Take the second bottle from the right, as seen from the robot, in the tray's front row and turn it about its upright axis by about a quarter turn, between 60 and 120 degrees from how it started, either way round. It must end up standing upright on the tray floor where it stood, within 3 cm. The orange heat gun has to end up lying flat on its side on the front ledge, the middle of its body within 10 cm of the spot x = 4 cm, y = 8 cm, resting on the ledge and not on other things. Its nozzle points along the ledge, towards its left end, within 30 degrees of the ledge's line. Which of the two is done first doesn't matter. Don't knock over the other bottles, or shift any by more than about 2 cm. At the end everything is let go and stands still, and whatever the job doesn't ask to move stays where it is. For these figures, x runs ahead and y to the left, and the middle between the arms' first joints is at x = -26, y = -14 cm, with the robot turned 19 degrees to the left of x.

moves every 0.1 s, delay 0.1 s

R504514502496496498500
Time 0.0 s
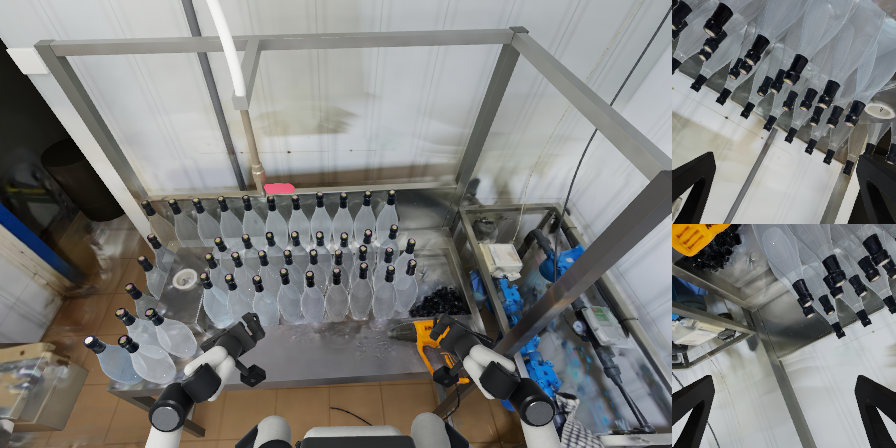C550 R566703340500563578412462530089e601730247 L436702340499563578417543464090e405730245

R509530504491492496500
R509530505491492496500
R507529504491492496500e503503507
R508533505490490495500e504501509
R509527504492492495500
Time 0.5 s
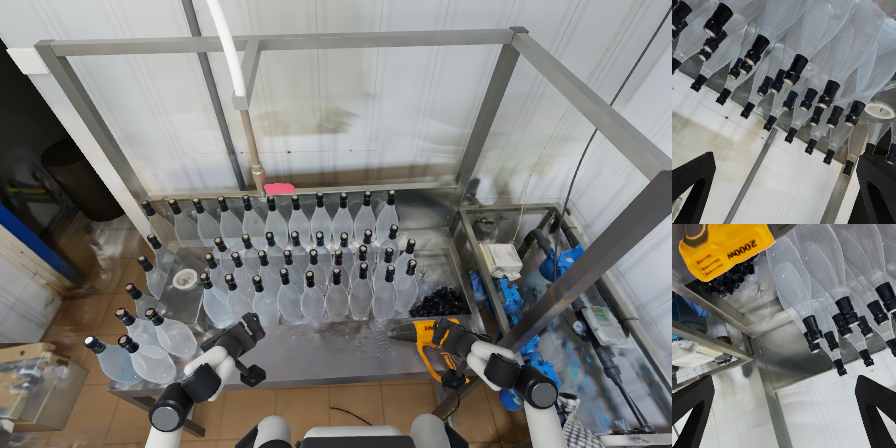C550 R570717342495574567407472523090e602730248 L436702340499563578417543464090e405730245

R509525504492492496495
R509534505490491495495
R508530504491492495500
R506529503491491496500
R508532504490490495500
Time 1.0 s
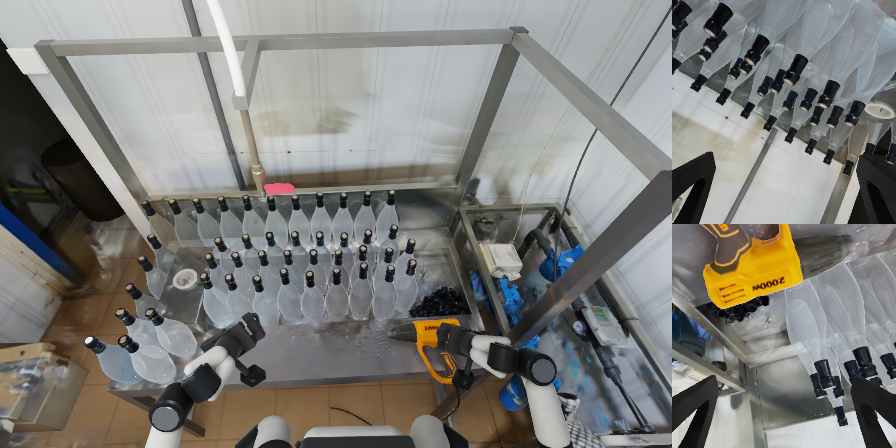C550 R575730344493583555402483513084e605728252 L436702340499563578417543464090e405730245

R507530503491492496500
R506528504491492496500
R508533504490490496500
R507530503491491496500
R507527503491491496494
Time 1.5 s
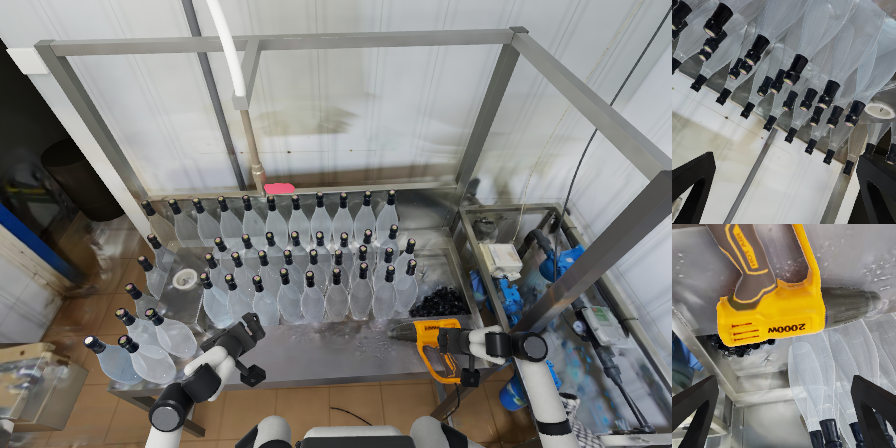C550 R580747346493592539400492501084e608724259 L436702340499563578417543464090e405730245

R507528504491491495494
R508527504492492495500
R503512502496495498500
R503509502497496498500
R503512502496495498500
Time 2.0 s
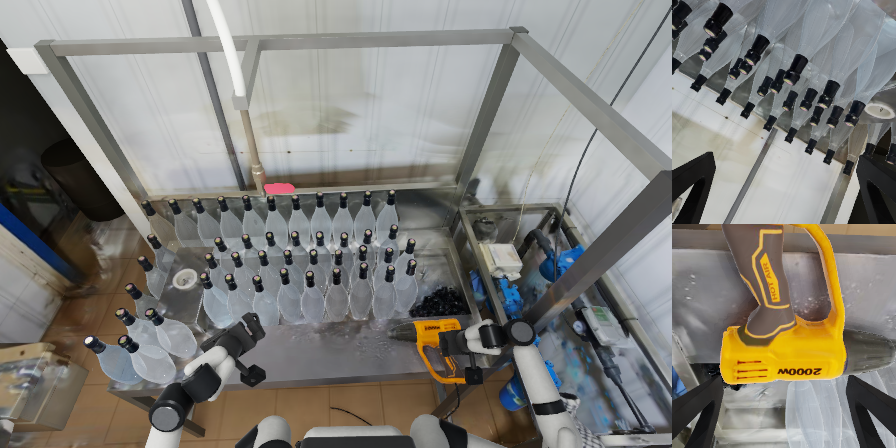C550 R583758347495596527401497490078e610720265 L436702340499563578417543464090e405730245

R503514502495495498500
R503510502497496499500
R502507501498497499500e501500507
R501507500498497499500
R501504501499497499500
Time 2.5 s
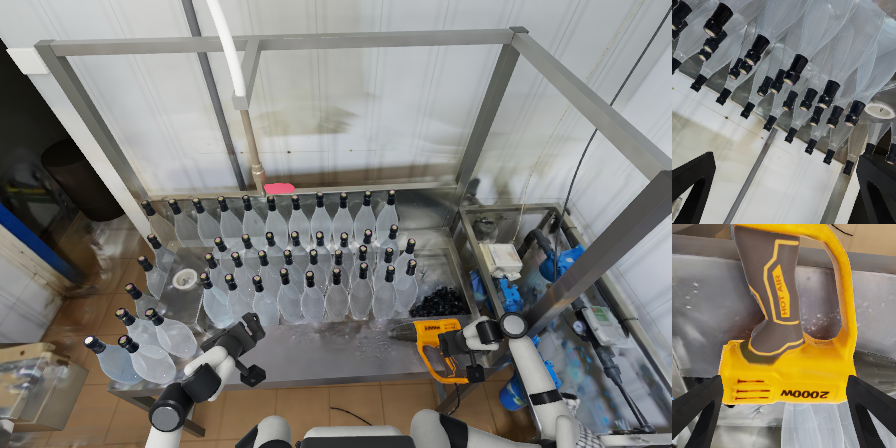C550 R585764348496598520401499485078e611718269 L436702340499563578417543464090e405730245

R501504502498497499500
R500507500497497499500
R500504500
hold
hold
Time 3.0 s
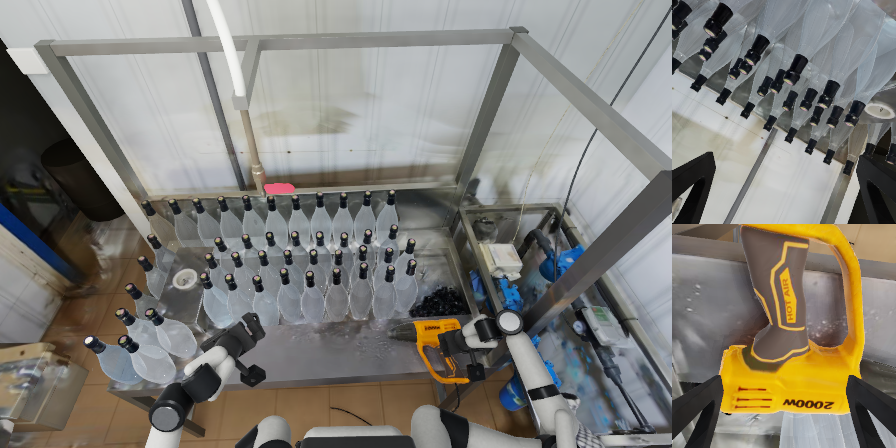C550 R586766349497598517402500483078e611717271 L436702340499563578417543464090e405730245

R499502498
R499502498
hold
hold
hold
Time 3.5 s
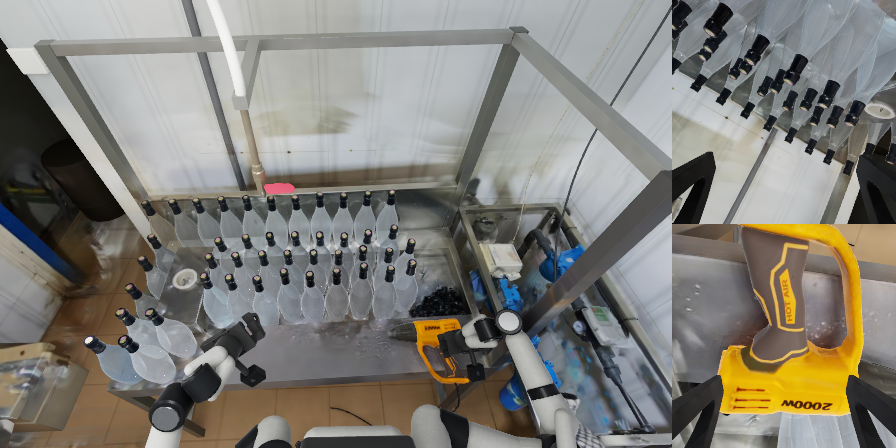C550 R586766349497598517402500481078e611718272 L436702340499563578417543464090e405730245

hold
R500515503500499500500
R501529506500497500500
R500528508
R499525511
R499525513503501501500e501495503
R498519508e503486501
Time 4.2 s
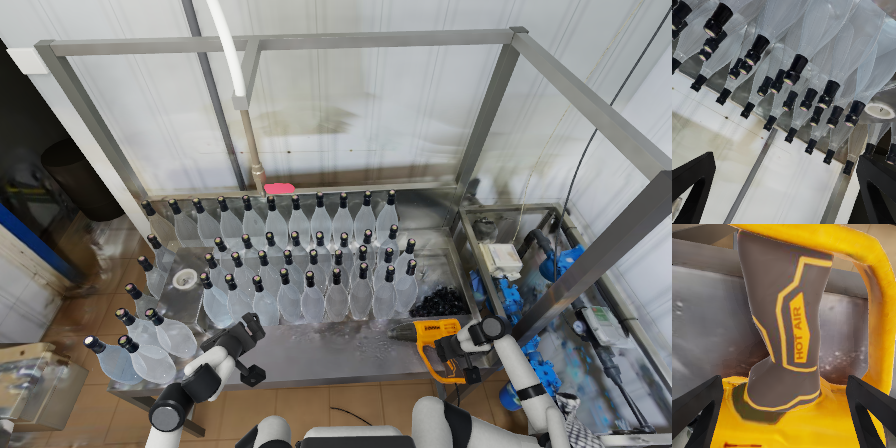C550 R587781351497599516402500478078e610722273 L436702340499563578417543464090e405730245

R500519503
R500522504
R500516502
R501503502501500499460
R501499503501500499460
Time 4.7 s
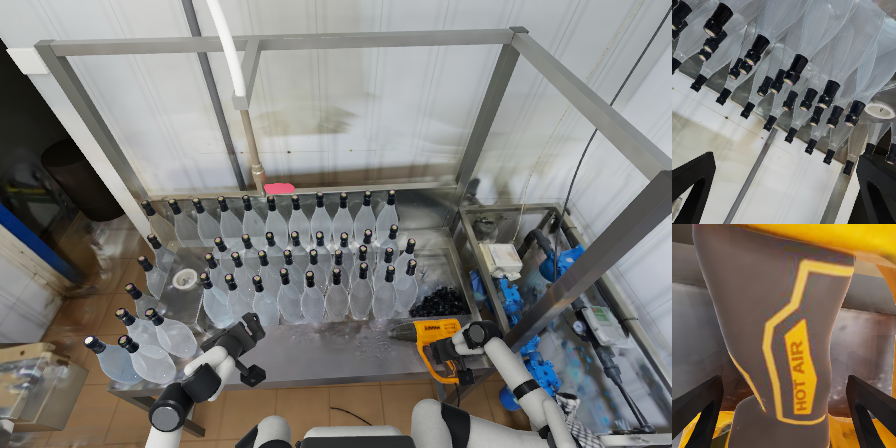C550 R586790352496599515402500478063e611718275 L436702340499563578417543464090e405730245

R501498503502500499460
R501499503501500500460
R500498503501500500460e501496501
R501499503501501500460
R501491501
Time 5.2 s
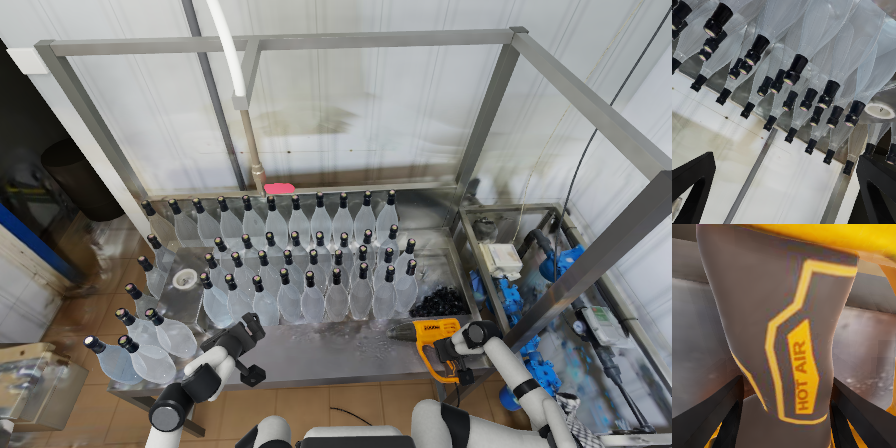C550 R586790352497599516403500477051e611718275 L436702340499563578417543464090e405730245

R500483498
R500473498
R499468500
R499479501
R500492502
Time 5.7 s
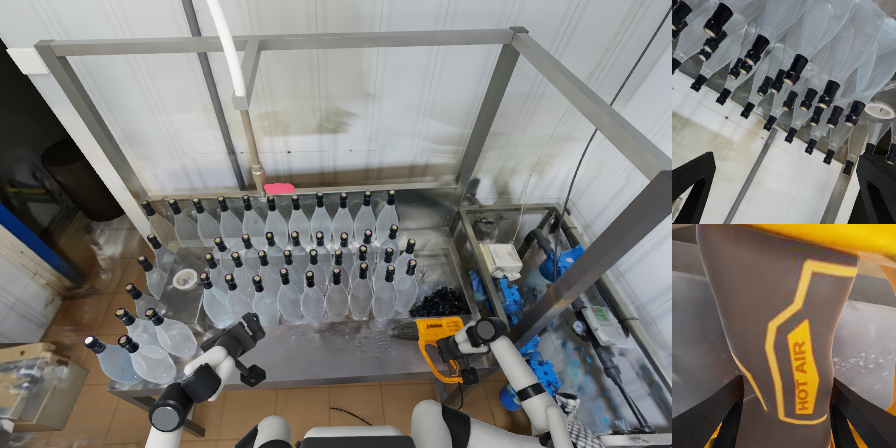C550 R586781350497599516403501478051e611720273 L436702340499563578417543464090e405730245

R501498501e501495499
R501497502e501494500
R500496503
R499496504
R499496503
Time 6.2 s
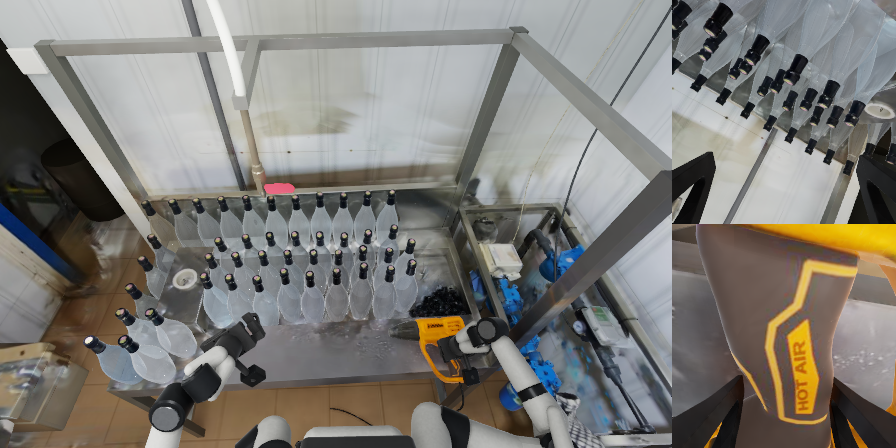C550 R587781350498599516402501478051e611719272 L436702340499563578417543464090e405730245

R499498502
R499498501
R500498501
hold
hold
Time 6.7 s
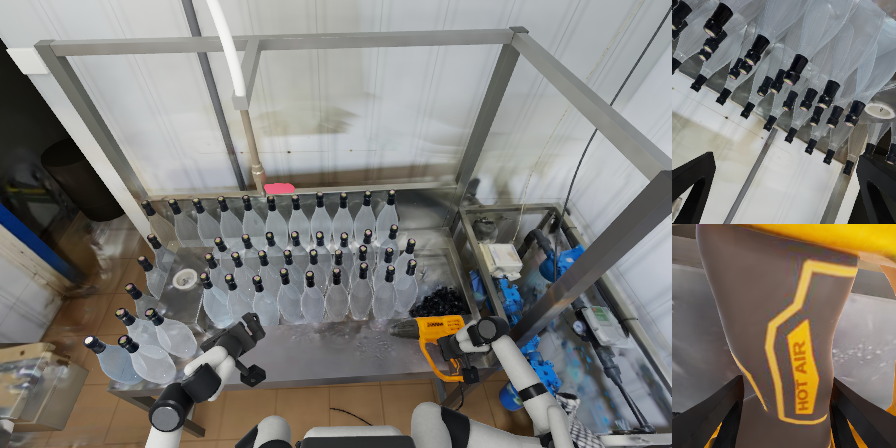C550 R586780350497599516402500478051e611719272 L436702340499563578417543464090e405730245

hold
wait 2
R485500500
R470500499
R462501497
R478502496
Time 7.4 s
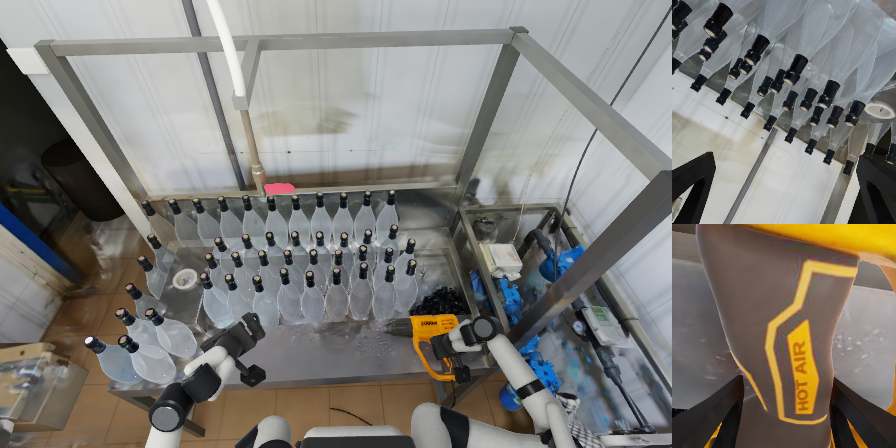C550 R576779351496598518402500479051e611716274 L436702340499563578417543464090e405730245

R480503496
R472503497
R461502496
R478501496
R481501498
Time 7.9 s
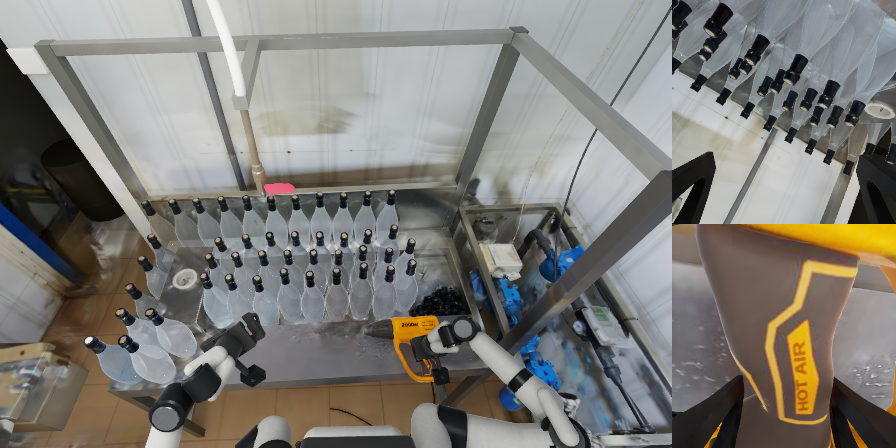C550 R563780350496599516402499478051e611708280 L436702340499563578417543464090e405730245

R473502499
R463500496e493479522
R478501495e495495511
R481506495
R475508495498502499490
